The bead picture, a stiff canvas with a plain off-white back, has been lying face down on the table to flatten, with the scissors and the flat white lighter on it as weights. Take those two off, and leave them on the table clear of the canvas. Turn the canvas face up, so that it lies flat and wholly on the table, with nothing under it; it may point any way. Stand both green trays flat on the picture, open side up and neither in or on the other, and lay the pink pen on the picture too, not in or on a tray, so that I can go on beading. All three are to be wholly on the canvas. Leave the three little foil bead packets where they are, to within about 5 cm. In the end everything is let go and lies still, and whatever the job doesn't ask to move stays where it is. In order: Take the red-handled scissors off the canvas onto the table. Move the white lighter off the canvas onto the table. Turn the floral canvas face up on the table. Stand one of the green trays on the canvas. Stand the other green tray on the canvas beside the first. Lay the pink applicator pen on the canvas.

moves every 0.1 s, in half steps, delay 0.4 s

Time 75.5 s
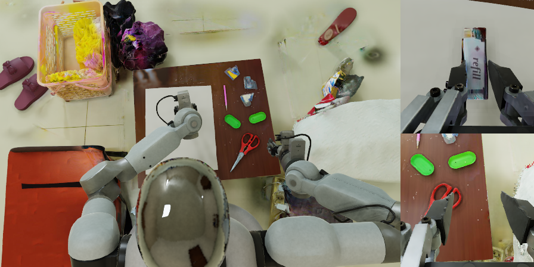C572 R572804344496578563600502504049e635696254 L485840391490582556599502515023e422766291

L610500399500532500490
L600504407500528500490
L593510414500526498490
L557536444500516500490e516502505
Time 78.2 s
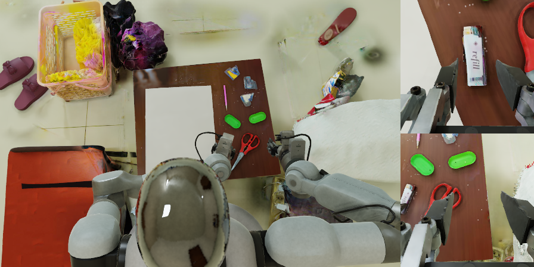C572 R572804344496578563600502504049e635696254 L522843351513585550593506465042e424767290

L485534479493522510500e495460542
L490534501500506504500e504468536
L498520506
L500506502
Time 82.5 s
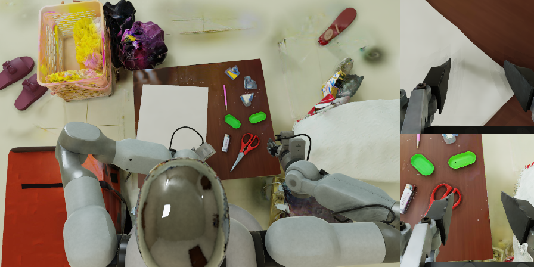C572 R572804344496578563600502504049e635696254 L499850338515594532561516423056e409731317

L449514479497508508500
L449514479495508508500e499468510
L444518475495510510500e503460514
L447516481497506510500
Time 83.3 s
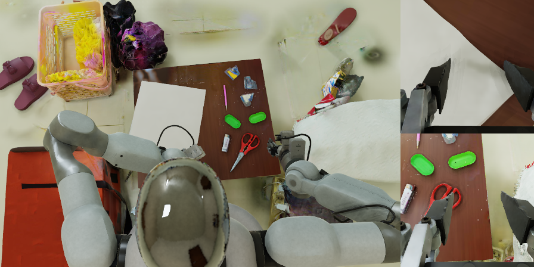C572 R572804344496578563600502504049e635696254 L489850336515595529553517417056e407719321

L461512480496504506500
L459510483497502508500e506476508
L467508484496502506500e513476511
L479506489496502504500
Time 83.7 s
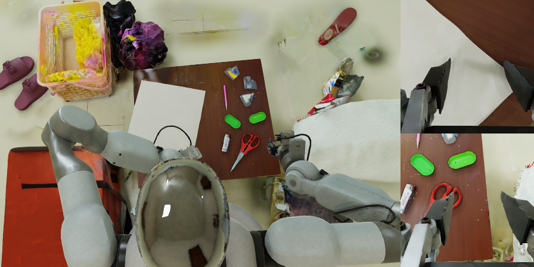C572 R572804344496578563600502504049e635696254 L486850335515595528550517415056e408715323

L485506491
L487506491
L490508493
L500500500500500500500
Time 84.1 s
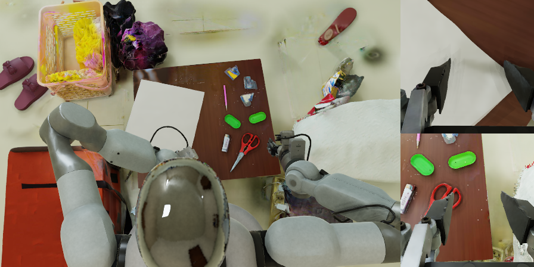C572 R572804344496578563600502504049e635696254 L482850334513595526548517414056e408711324

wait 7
L502492498
L504482498
L496446500
L488416505
L454418503517510511500
L425436493529518520500e490444499
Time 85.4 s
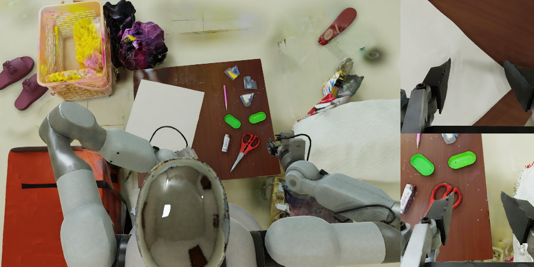C572 R572804344496578563600502504049e635696254 L482849333513596526548517414056e408709324

L402470472532522528500e504472504
L396486478538524532500
L396498472536526532500
L396502470536526532500
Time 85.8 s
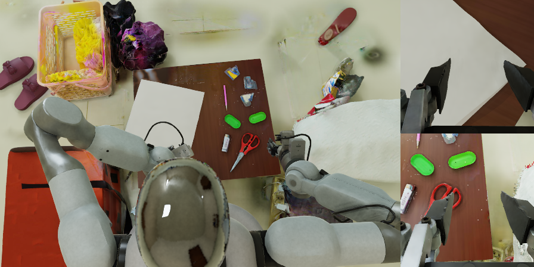C572 R572804344496578563600502504049e635696254 L474836335509594534544527414056e403701323

L394500475536524534495
L392504473536524534495e507576492
L401526480534522528495
L405552484530518526500
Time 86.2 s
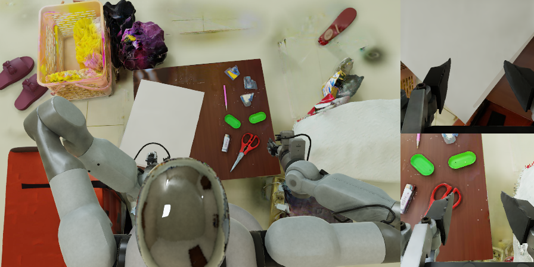C572 R572804344496578563600502504049e635696254 L451831334496578562517562423056e404704323

L429560490517506517500
L458556497504498506500
L499526510
L498510504
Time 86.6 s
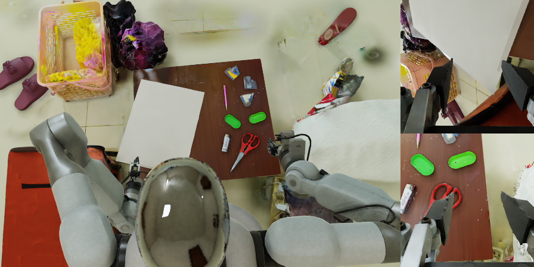C572 R572804344496578563600502504049e635696254 L435833330495561579493578438051e400717318

hold
hold
hold
hold
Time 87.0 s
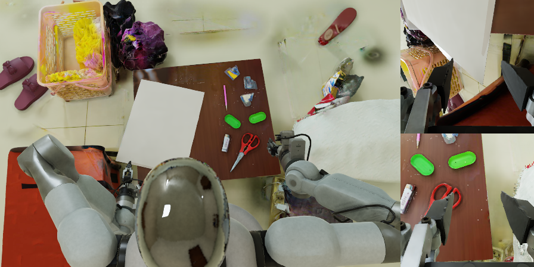C572 R572804344496578563600502504049e635696254 L427841329492558581488581442051e389727307

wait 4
L501514514
L502528526
L498532538502502500500
L495532540
L492526537500500500489
L494520530500500500489
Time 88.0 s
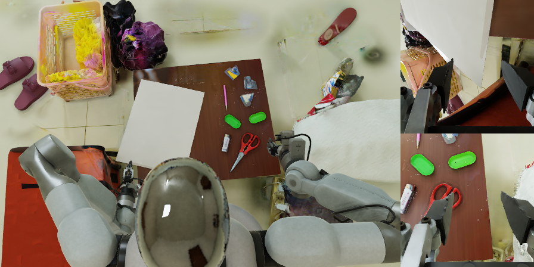C572 R572804344496578563600502504049e635696254 L427844331493558581489580442051e390728307

L498510524502500500483
L497506518502500500488
L499504508500500500490e515500511
L498500502500500502495e513498509
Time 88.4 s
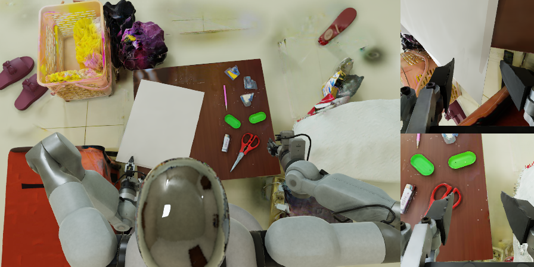C572 R572804344496578563600502504049e635696254 L427850337494558581489580441045e394729309

L498498502
L496498500
hold
L496498500
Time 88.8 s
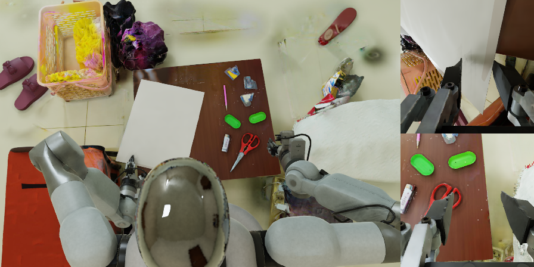C572 R572804344496578563600502504049e635696254 L427851340494558581489581442030e395729310

L496482500506500500495
L496464500510500497495
L498450496512500497490
L498438498516500497492
L500428504518500497487
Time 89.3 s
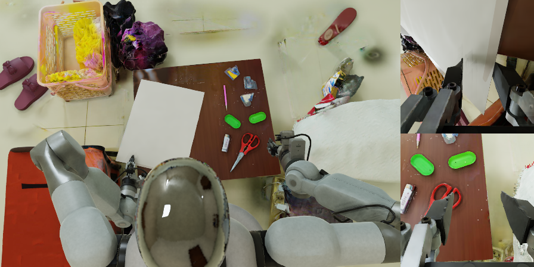C572 R572804344496578563600502504049e635696254 L427850341494556583489582444028e395729310

L500422506520500497490
L503420510520498495489
L501424510520498493494
L505432518518500493491
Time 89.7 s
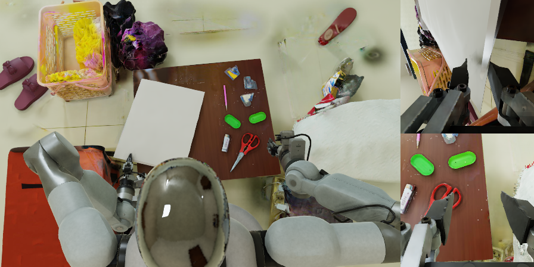C572 R572804344496578563600502504049e635696254 L427839341495548587490587452018e391728307

L501444516514498497495
L503468508508498499500e483496479
L500490500
hold
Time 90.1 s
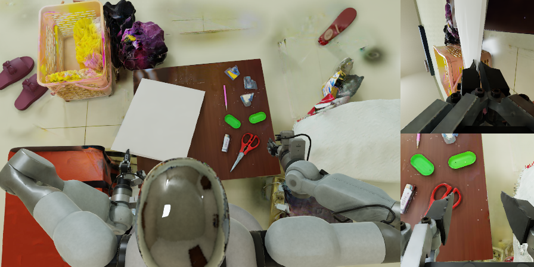C572 R572804344496578563600502504049e635696254 L428823343497535594493593465004e377725295

hold
hold
hold
L512488501499496488499
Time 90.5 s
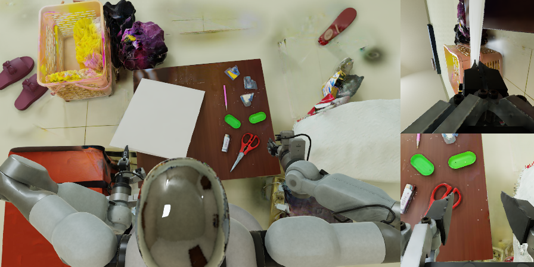C572 R572804344496578563600502504049e635696254 L428817345497531595495595469002e374724291

L526476502498492476499
L545460507500488462499
L555450511499484454499e482502467
L559448512499484450499e480508461
L557450508499484448499
L559454508499484448499
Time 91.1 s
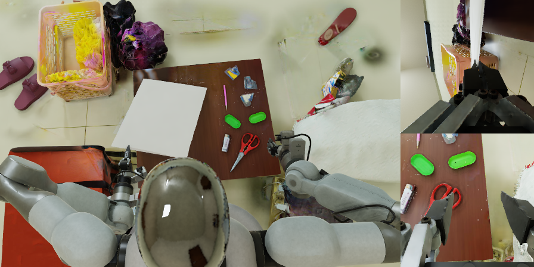C572 R572804344496578563600502504049e635696254 L431815345497532595507595468002e373724289

L557456506499484450499
L557458506499486450499e494524466
L557458508497486448499e491528458
L551462509497484448499
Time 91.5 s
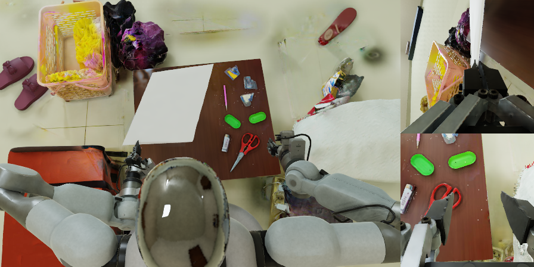C572 R572804344496578563600502504049e635696254 L441806347497534594542585470002e370725284

L553462509497484450499
L553468507497486450499
L553470507497486450499e506534474
L551476507495486450499e508542467
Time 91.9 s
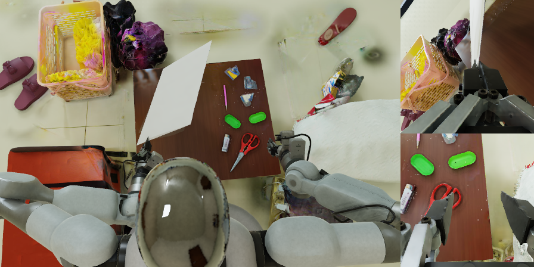C572 R572804344496578563600502504049e635696254 L453797348501537593576560475002e370729279

L549480507493484448499
L547482509495486450499
L549486507495486450499
L544494505493484450499e516542475
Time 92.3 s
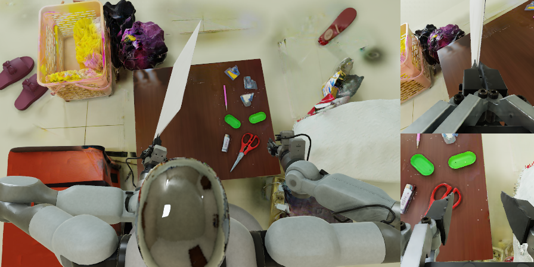C572 R572804344496578563600502504049e635696254 L461793349504540592593533482002e371734278

L545496507493484450499e518546469
L537506508491484450499
L537506508491484452499
L535510508491484452499
